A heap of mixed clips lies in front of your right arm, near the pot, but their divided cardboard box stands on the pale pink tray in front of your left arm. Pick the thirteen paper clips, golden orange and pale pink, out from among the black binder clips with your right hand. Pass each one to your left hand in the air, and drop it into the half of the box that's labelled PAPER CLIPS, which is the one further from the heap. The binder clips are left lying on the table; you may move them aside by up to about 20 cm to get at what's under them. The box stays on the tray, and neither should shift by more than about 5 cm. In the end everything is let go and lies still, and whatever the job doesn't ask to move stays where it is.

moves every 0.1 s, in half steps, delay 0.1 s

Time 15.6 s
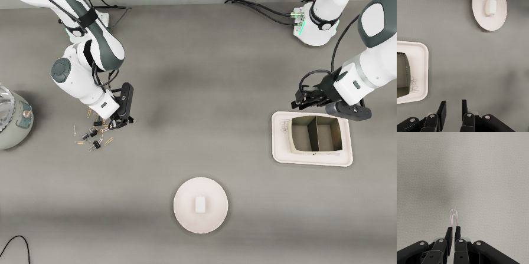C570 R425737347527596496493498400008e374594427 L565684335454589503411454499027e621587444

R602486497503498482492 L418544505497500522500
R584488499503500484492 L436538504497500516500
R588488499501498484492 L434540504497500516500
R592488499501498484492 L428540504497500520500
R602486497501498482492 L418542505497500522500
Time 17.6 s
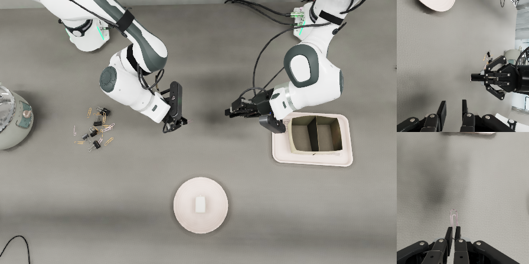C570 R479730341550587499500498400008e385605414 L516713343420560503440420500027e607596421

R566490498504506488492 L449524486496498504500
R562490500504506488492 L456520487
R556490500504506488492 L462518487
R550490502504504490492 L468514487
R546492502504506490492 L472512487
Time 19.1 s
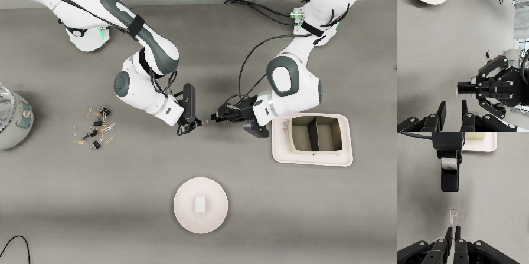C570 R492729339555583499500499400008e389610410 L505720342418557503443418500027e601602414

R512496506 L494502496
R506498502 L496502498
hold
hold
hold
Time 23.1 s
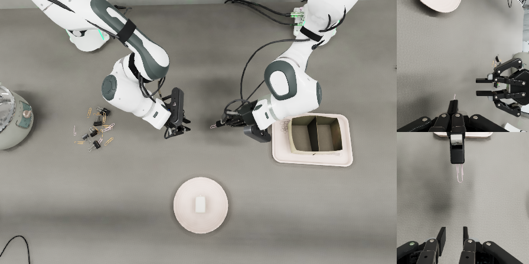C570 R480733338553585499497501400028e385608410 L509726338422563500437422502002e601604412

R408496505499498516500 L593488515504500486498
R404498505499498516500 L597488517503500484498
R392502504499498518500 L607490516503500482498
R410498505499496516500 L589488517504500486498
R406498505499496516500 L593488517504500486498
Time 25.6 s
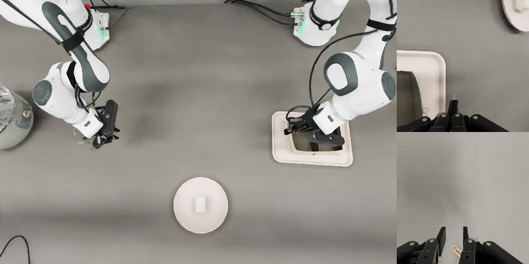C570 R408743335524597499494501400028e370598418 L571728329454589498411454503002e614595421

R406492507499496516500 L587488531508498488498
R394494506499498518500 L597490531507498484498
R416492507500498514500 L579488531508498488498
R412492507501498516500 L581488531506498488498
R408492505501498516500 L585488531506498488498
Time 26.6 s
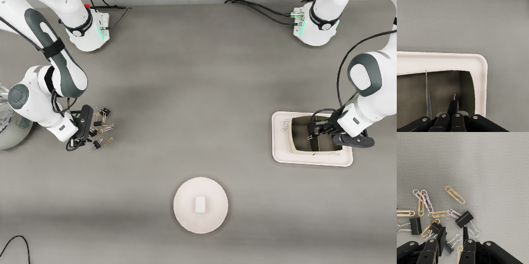C570 R380746334512599499494500400028e365598418 L595728326468595498405468503002e618594422

R418496505500500514500 L577488531508498490498
R428500504500500514500 L569488532508498490498
R438504504500498512500 L561488532506498492498
R442508504500498512500 L557486530506498492498
R446510502500498512500 L555486530506496492498
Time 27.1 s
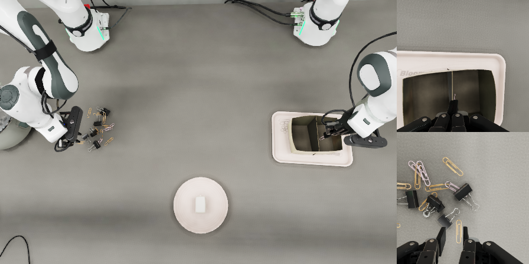C570 R368747334507600500493500400028e363598418 L605729326474596498404474503002e620594422

R450510500500498512500 L551486530506496494498
R456508497500498510500 L545486531506496494498
R460508495498498510500 L541488531506498494498
R460506493498498510500 L539488531506498494498
R460506493498496510500 L539488529506496496498
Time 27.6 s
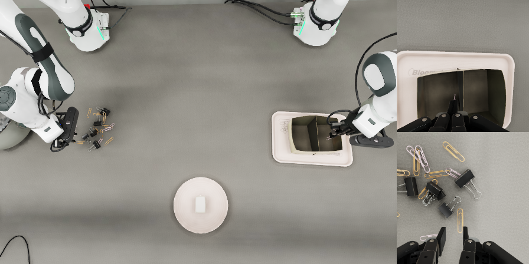C570 R363748335504600501492501400028e362598417 L610729326477597498403477503002e620594423

R462506493498496510500 L539488529506496496498
R468504491498496510500 L537488529506496496498
R472502491498498508500 L531486529506498496498
R476502491498498508500 L527486529506498498498
R478500491498498508500 L523486529506496498498
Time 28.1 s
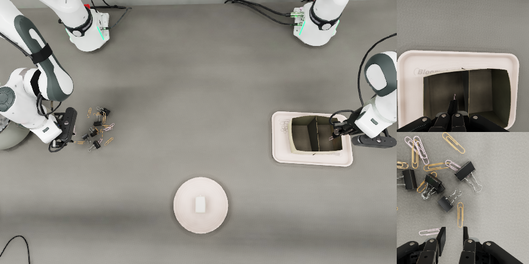C570 R360749335503600501493501400028e362599416 L612729326478598498402478503002e621594423

R480500491498498508500 L523486529506496498498
R480500491498498508500 L523486529506496498498
R484500491498498506500 L519488527506498498498
R490500492 L513490524
R498500494 L505496518
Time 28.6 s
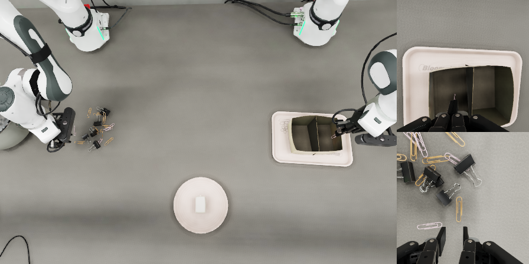C570 R358749334501600500495500400028e362599416 L615727327479598500402479501002e621593424

R502500496 L500500512
R504500498 L498504504
L498504500
L498504496
L498502494
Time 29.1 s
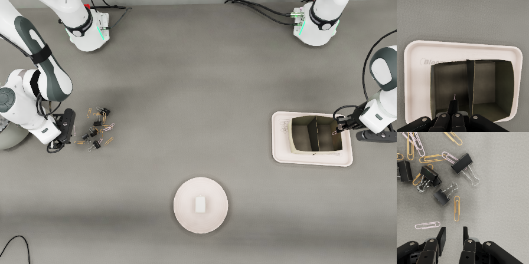C570 R358749334500600500494500400028e362599416 L615727330479598501402479501002e622592426

L498502494
L498502494
L498502494
L498502494
L498502494
L498502494
R514516500 L498522494
R528534497 L496540492
R526542497 L496558492498502500498
R520546497 L496572492
R510538496 L496576494
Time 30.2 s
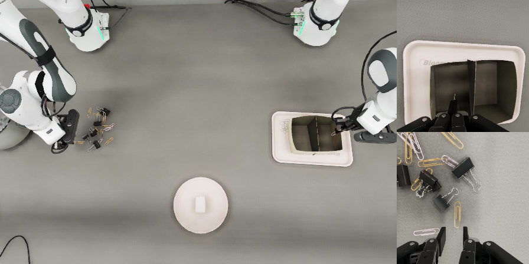C570 R360753334499600500494500400028e363601414 L615730330480598501402480501002e621593424

R506526494 L496570494
R504516494 L498554494
R506508494 L498544494498504504498
R506506496 L498536492498504506498
R506506496 L498532490496504506498
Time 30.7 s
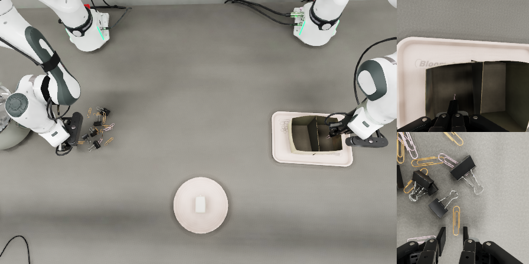C570 R360757334499600501495501400028e363603410 L614739330481598502402481501002e620596418

R506506498 L500526488496502506498
R506506498 L502528488496502504498
R506508498 L502528488
R506506498 L502528488496502504498
R506506498 L502526488496502504498
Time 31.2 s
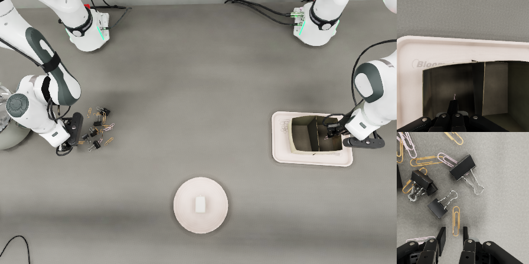C570 R360758334499600501495501400028e363604410 L614742330481598502402481502002e619597416

R506506496 L502524488496502506498
R506506496 L502520488498502506498
R506504496 L504516488498502506498
R506504498 L504514488
R506502498 L502514488
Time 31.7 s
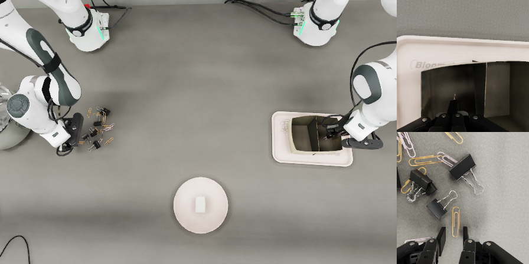C570 R360759334499600501495501400028e364604409 L614744330481598502402481502002e619598414

R506502498 L502512490
R506502498 L502512492
R506502498 L502510494
L500506496
hold
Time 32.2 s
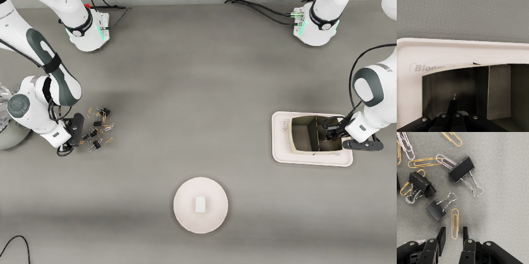C570 R361759333499600500495500400028e363604409 L614746329479598502402479503002e619599413

hold
hold
hold
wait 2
L500496502
L500496502
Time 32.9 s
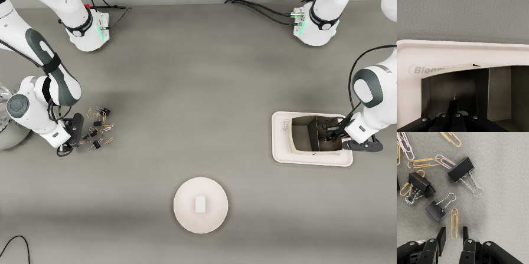C570 R361759333500600500494500400028e363604409 L614746329479598501402479503002e619600412

L500496502
L500496502
R500502502500500500482 L500496502500500500524
R500502502500500500482 L500496502500500500524
R500502502500500500482 L500496502500500500524
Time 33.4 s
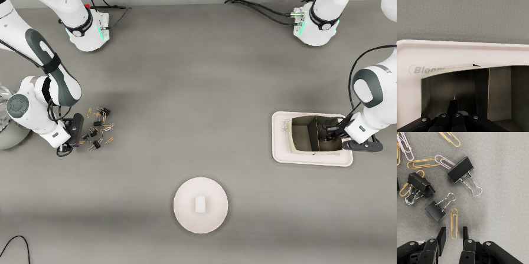C570 R361759333500600500494500400020e363604409 L614746329479598501402479503009e619600412

R500502506 L500496502500500500512
R500502506
R500502506
R500502506
R500502506
R500502506
R500502506
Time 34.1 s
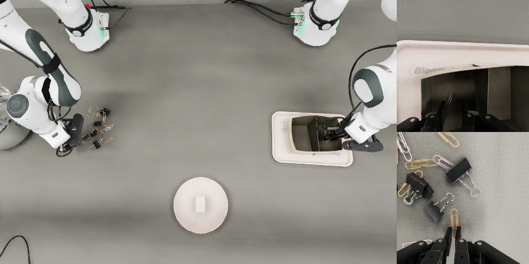C570 R361759333500600500493500400010e363604409 L614746328479598501402479504026e619600412

R500502506 L500500504
R500498506502500500490 L500486504
R500492506502500500490 L500472504
R500474506502500500491 L500442506
R500458506502500500492 L502418508
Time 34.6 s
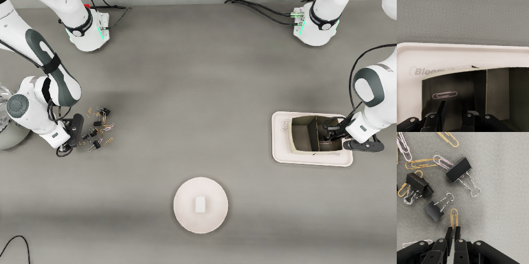C570 R361759333500600500493500400008e363604409 L614744328478598500402478504026e620599414

R500434506500500500492 L504402512
R500410502500500500492 L504394514
R500414498 L502424514
R498426498 L503458516504498496500
R496446498 L503488516504498494500
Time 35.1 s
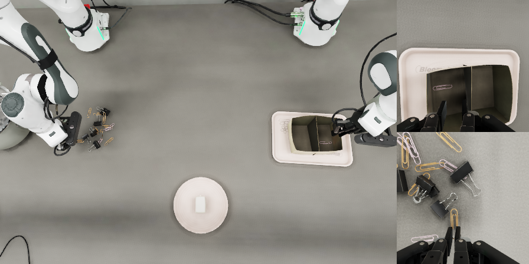C570 R362753333501600502493502400008e363602412 L614727327477597499403477505026e622593423

R496462502 L504506514506498494500
R494472504 L504510512506498494500
R494480504 L506508506504498494500
R494488502 L506506504504498496500
R496494500 L504504500
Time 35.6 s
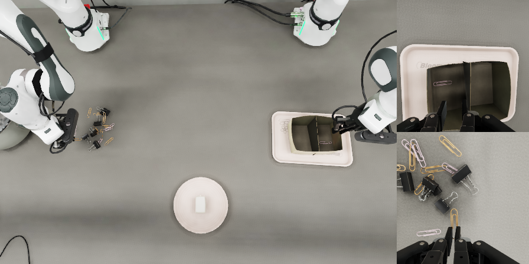C570 R361748333501600501493501400008e362599416 L614726329478598500403478504026e622593426

L502504500
R498502498
R498504498
R498504498
R498504498 L500502496
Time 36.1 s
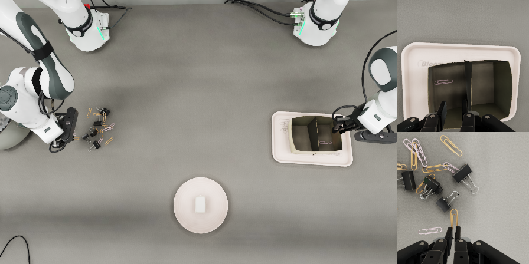C570 R361747334500600500493500400008e362598417 L614727329479598501402479503026e622593425

R498504498 L500502496
R500504498 L500502496
R500504498 L500502496
R500504498 L500502496
R500504498 L500502496
R500504498 L500500496
R500504498 L500500496
R500504498
R500502498
R500502496
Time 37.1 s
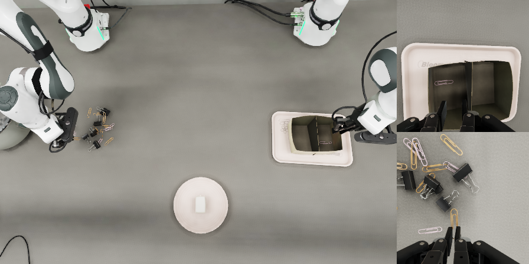C570 R361747334500600501493500400008e363598417 L614727329479598501402479503026e622593425

R500500496
R500500496
R500500496
R530496497498498496492 L474496503500500504500
R560490498498498492492 L448494506500500510500
R588486499498498488492 L424492509501500516500
R584486499498500488492 L428490506499498516500
R590480501498502486492 L424488509499498518500
R592476503497504484492 L422488509499498518500
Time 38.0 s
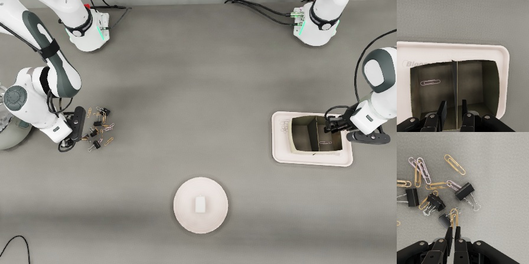C570 R369747334502600501496501400008e364598417 L607727330475597502403475503026e621593425

R602474505497504482492 L414486513499498522500
R586474505497502484492 L428486510497500518500
R588472505497502484492 L426486512497502518500
R590470507497504482492 L424484513497502520500
R600468507497504482492 L416484515497502522500
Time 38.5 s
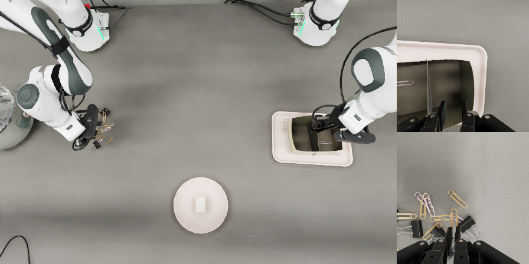C570 R385746334509600500496501400008e367598418 L593726331466594503406466501026e619593425

R584470505497502484492 L430484512497502518500
R586468505497502484492 L430484512495502518500
R590468507497504482492 L426484512495500520500
R600468507497504482492 L418484515495500522500
R584470505497502484492 L432486514497502518500
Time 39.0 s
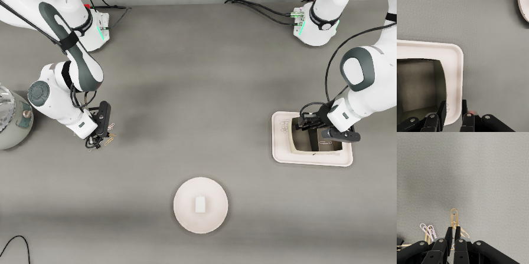C570 R401743335516599500497501400008e369598419 L579724332457590503410457501026e617593425

R586470505497502484492 L432488514497502518500
R590470505497502482492 L430488512497500518500
R600470505497504482492 L420488513495500522500
R584474503497502484492 L434490510495500518500
R586474503497502484492 L434492510497500518500
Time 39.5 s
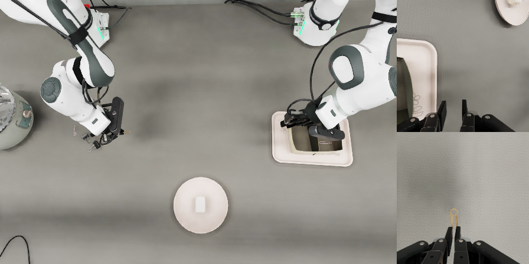C570 R414741336522598500497500400008e371598419 L567722334449586503414449501026e616593426

R590476501499504482492 L432494508497500518500
R602476501499504482492 L422494509497500520500
R586482499499504484492 L436496506497500516500
R590484499499504484492 L432496504495500516500
R596486497499504482492 L430494502495500518500
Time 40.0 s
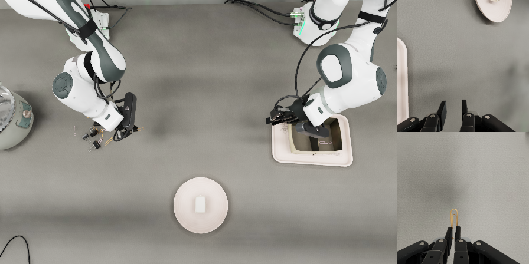C570 R431737338529596500498500400008e373598420 L553720337440580503420440500026e614593425

R606484496499504480492 L422494501495500520500
R590486497499504482492 L436496500495500516500
R592486497499502484492 L434496500497498516500
R594486497499504482492 L432496500497498516500
R606482496499504480492 L424494501495498518500
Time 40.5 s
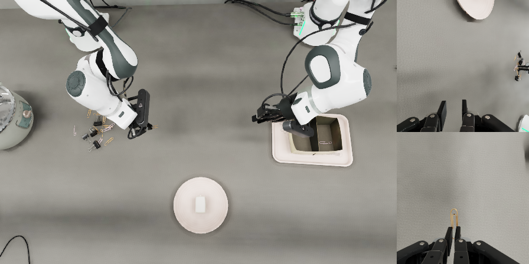C570 R445735339535594499499500400008e376599418 L540719339433574503426433500026e611594424

R590484497499504482492 L438496500495498516500
R592484497501504484492 L436498500495498516500
R594484497501504482492 L432498500495498516500
R606482496501504480492 L424496501495498518500
R590484495499504482492 L438498500494498514500
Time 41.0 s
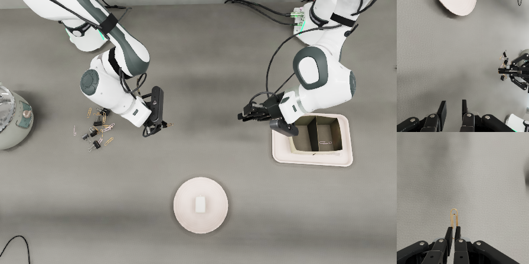C570 R460732340542591500500500400008e379602416 L527717341426567503433426500026e609596422

R594486495499504482492 L436502498494496514500
R596486497501504482492 L434506496494496514500
R604484499501504482492 L428508496494496514500
R592486497501504484492 L440510496494496512500
R584486495501504484492 L448518494494496508500
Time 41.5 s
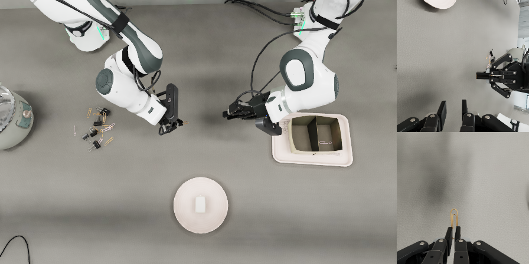C570 R476730340548588500500499400008e382605412 L514716342420560504440420500026e605598419

R574488496501504484492 L458524489494496504500
R566488494501506484492 L466526487494494502500
R560488494502506486492 L470526487494494500500
R552488494502504488492 L476522487494494500500
R546488494502504488492 L480520489494494500500
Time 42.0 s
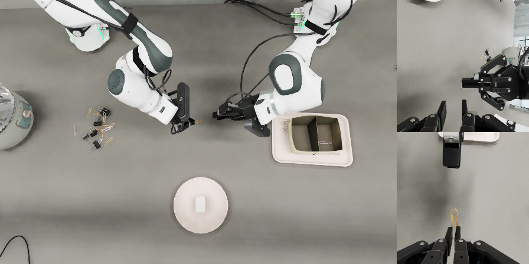C570 R486730341552585500501499400008e385608410 L506719343418557505442418500026e602601415

R542488495502504488492 L484516489492494500500
R540488495502506488492 L488516488492494500500
R538488497502506490492 L488516490492494500500
R538488497502504490492 L488516490494494500500
R534488497502504490492 L492514490494494500500
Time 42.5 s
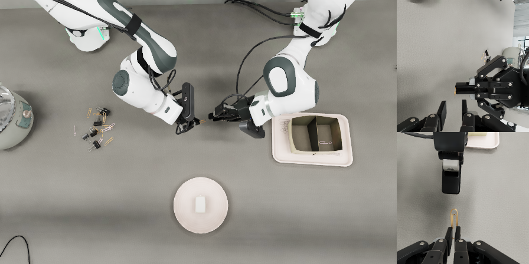C570 R491730341554584500501499400008e387610409 L502721343418557505443418500026e600603413

R528490495502504492492 L496512490494494498500
R522490495502506492492 L498508490494494498500
R518490495502506492492 L500506490492494498500
R516490495502506492492 L502506490494494498500
R516490495502504492492 L502506492494494498500
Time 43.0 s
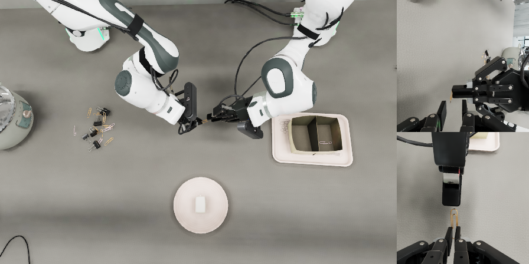C570 R493729341555584500500500400008e387610408 L501721342418557504443418500026e600604413

R514490498500504494492 L502506494494496500500
R508494498 L502504498
R504498498 L504504500
L506502500
L506500502
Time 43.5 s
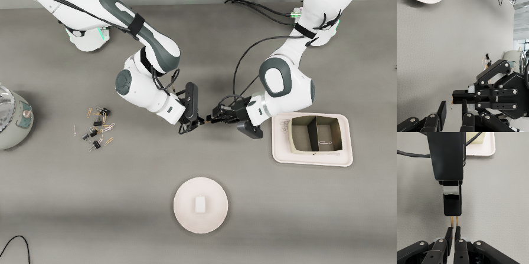C570 R495728340557582499497500400008e388611408 L501722342418557501443418501026e599604412

L506498502
L504498502
L504498504
L502498504
L502498504
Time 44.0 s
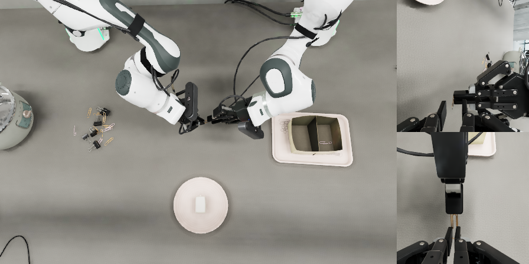C570 R495728340557582499498500400008e388611408 L501723341418557501443418501026e600604412

L500496504
L500496502
L500496502
L500496502
L494502502
L488506502
L482512503
L480516501
L482518499
L484520495
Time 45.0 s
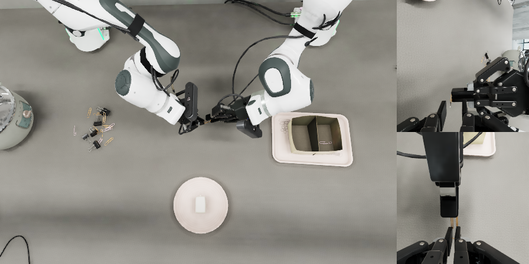C570 R494728340557582499498500400008e388611408 L500723342418557501444417501026e600604412

L488518490500498498474
L488516488500498498474
L488512488500498498475
L488512488500498498490
L486506490
